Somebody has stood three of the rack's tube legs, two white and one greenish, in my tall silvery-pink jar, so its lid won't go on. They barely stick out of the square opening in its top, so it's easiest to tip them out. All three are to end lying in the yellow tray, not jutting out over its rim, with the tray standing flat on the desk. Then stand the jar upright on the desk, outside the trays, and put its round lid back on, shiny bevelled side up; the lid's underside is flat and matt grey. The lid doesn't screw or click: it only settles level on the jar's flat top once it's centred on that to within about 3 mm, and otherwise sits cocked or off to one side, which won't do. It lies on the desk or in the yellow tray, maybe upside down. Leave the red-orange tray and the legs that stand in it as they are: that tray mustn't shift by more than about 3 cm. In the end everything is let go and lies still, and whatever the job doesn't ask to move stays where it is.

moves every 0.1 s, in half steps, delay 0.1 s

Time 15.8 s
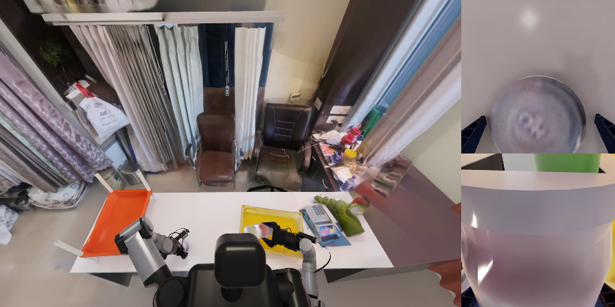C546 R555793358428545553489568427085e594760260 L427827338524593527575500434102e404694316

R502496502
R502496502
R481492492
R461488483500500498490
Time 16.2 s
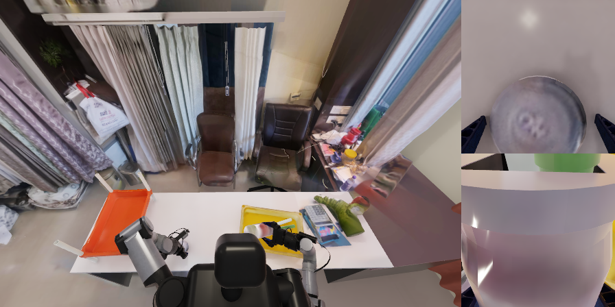C546 R555792358428545553489568427085e593760260 L427827339524593527575500434102e404694316

R440488473500498496490
R432486469502498496490
R428484468502500496490
R428486468502500496490
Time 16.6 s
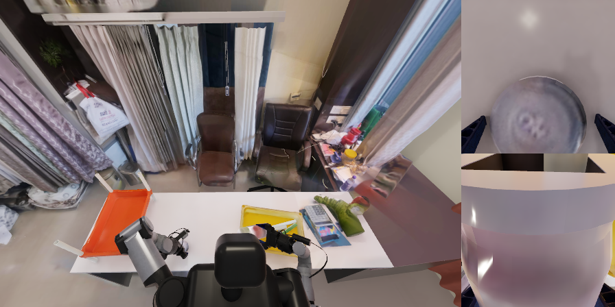C546 R543790354429546553491569428085e589761254 L427827339524593527575500434102e404694316

R428482468
R428484466502498496490e491494467
R442486473e502490474
R454490476
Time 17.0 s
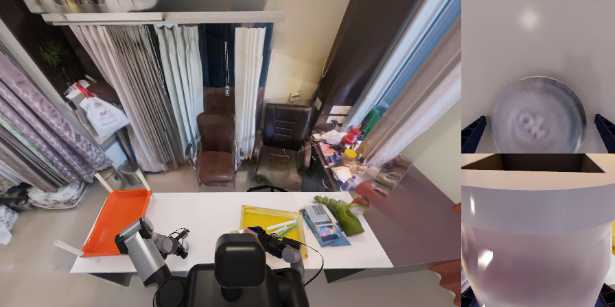C546 R529787348431547554492570429085e584761247 L427827339524593527575500434102e404694316

R479496488
R492498495
hold
hold
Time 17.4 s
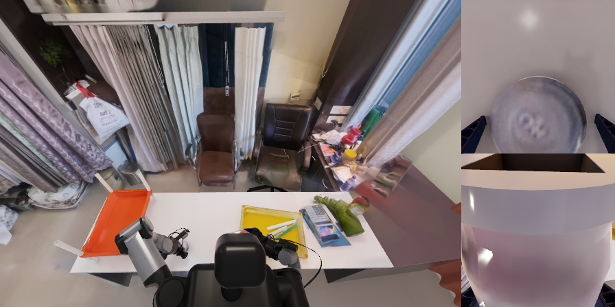C546 R525786346430548554493570429085e584761245 L427827339524593527575500434102e404694316

L500500500500500500460
L500500500500500500460
L500500500500500500460
L500500500500500500460
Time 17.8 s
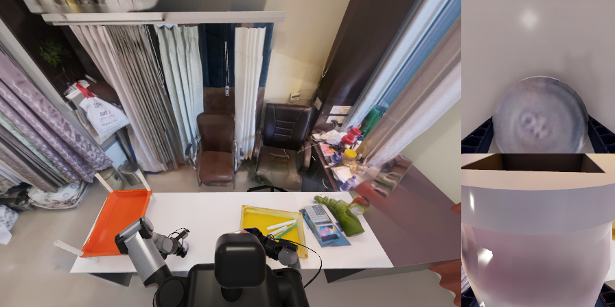C546 R525786346430548554493570429085e584761245 L427827339524593527575500434083e404694316

L500500500500500500460
L500500500500500500460
L500482500
L500464500
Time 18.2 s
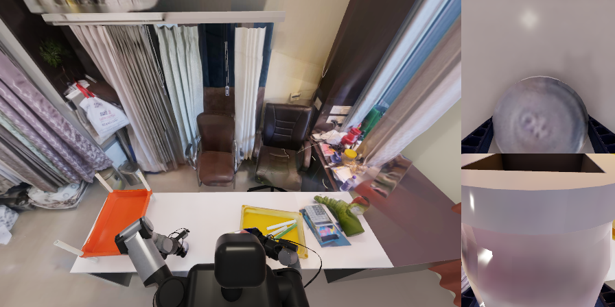C546 R525786345430548554493570429085e584761245 L427826339524593527575500433083e404692315

L500444498
L500434498
L500446498
L500462498
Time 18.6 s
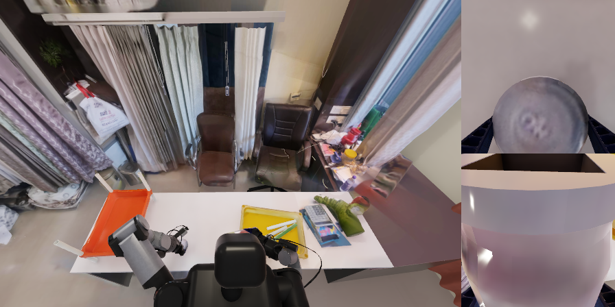C546 R525786345430548554493570429085e584761245 L427815339524593527575500433083e403683312

L500482496
L500494498
hold
hold
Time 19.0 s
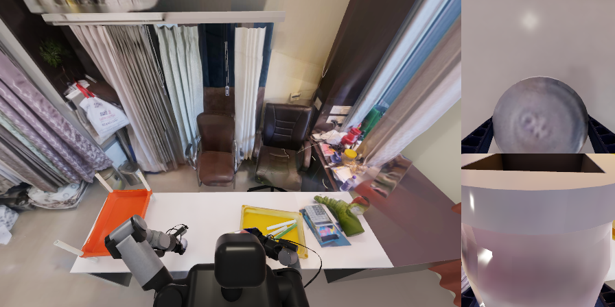C546 R525786345430548554493570429085e584761245 L427812339524593527575500433083e404679311

hold
R485496507511496493490 L510480501
R473490514519492487490 L521460508
R452478524533484483490 L541430515
R439474533546480476490e507510537 L551410516
R429472535550476474490e509510543 L557396519
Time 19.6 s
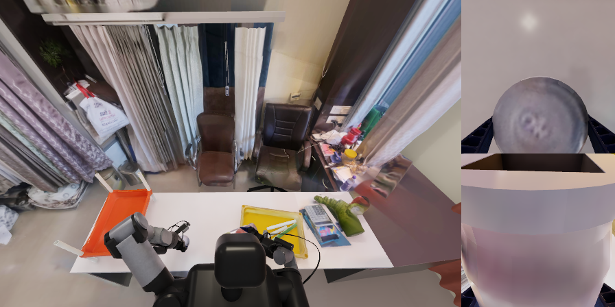C546 R519784349432545557507582443085e582762248 L432801341524593527575500434083e408670309

R429476533551474470490 L555392518
R433480539551478470490 L555390520
R433480539550478472490 L555390520
R437486539550476472490e505506563 L551398520
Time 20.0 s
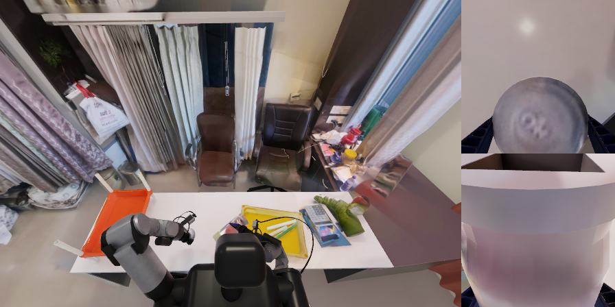C546 R505780357431538562534592481085e582765258 L444779344524593526575499434083e418652301

R439488541550476472490e509502569 L547406520
R444496544551478470490 L533432515
R444496544551478470490 L521452514
R450500544551478470490 L509478507
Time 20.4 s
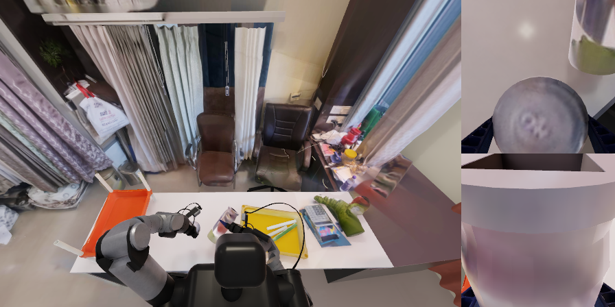C546 R492778366428530563553582522085e582766271 L452763347524593526575500434083e424643292

R452500544551478470490 L504492506
R454504545551478470490
R454504545551476470490
R456504547551478470490
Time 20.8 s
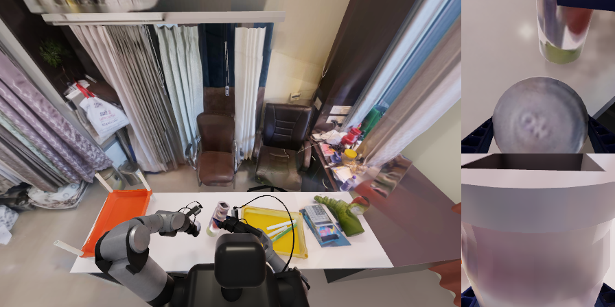C546 R482778374423523560561554558085e582763286 L453761347524593527575500434082e425642291

R454502549553478470490
R454508547551478470490
R456514549551480470490
R471544536534486479490
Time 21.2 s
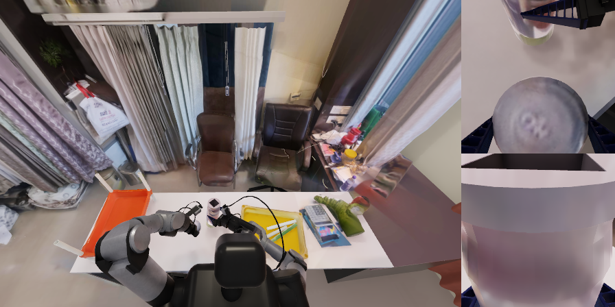C546 R471779383418518554557515581085e581757302 L453761348524593527575500434082e425642291

R488570523519494487490
R501574512509498493490
R501554508
R501530508
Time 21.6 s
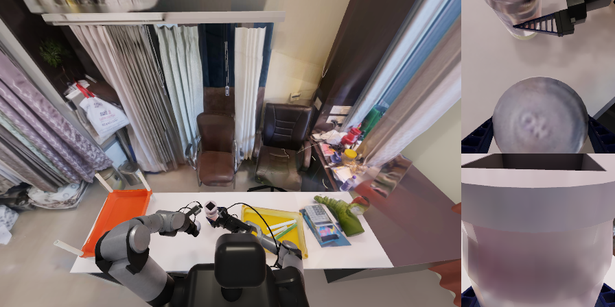C546 R468792386416518552553501585085e577753311 L453761348524593527575500434082e425642291

R502520506
R500504506
R504504504
R504504504
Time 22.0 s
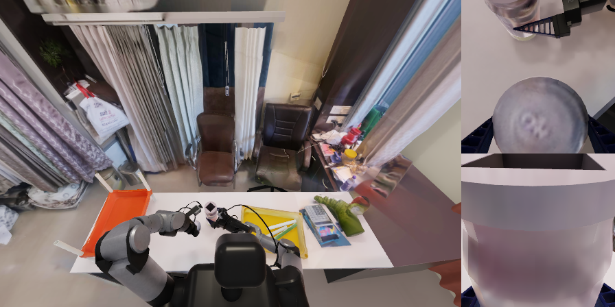C546 R468795386416517552553501585085e575752312 L453761348524593527575500434082e425642291

R504504504
R504504504
R504504504
R504504504
R504504502
R502502500
R502502500
hold
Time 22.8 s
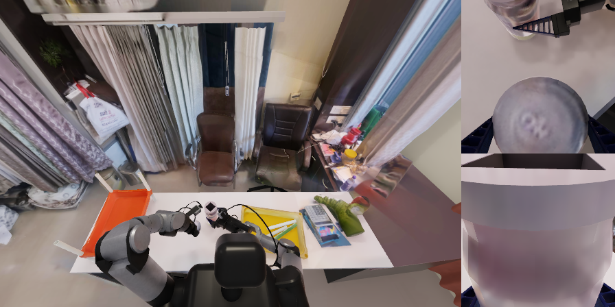C546 R468795387416517552553500585085e575752312 L453761348524593527575500434082e425642291

hold
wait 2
R502502500500500498519 L508504521500504500490
R502502500500500498519 L515508543
R502500500500500500516 L524512576500508500490
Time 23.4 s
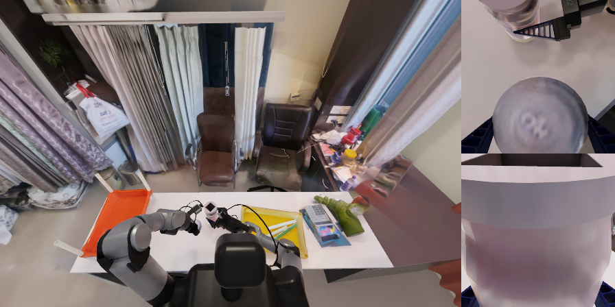C546 R469796387417518552553500585094e576752312 L454761351524593527574500433082e425644294

R498496502 L532514597500514500490
R517494489 L536506603500516500490
R534492475 L534500599500518500490
R566486457 L524496576502514498490
